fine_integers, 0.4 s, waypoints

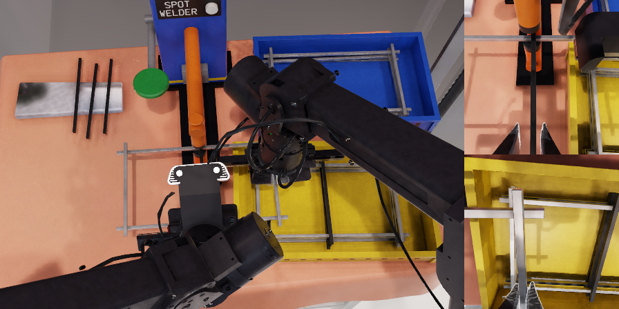R 300 -94 106, -1 1 -100, 0 -100 -1, 5. L 260 13 117, 71 0 -70, 1 -100 1, 15. Camera 1 -3 868, 41 -4 -91, -8 -100 1
30003,-9362,10613,-31318,64,159,480,26004,1286,11714,28980,144,12077,1549

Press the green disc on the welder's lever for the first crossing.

29975,-9399,10629,-31328,144,96,0,27966,6133,18440,28095,-2732,11659,1448
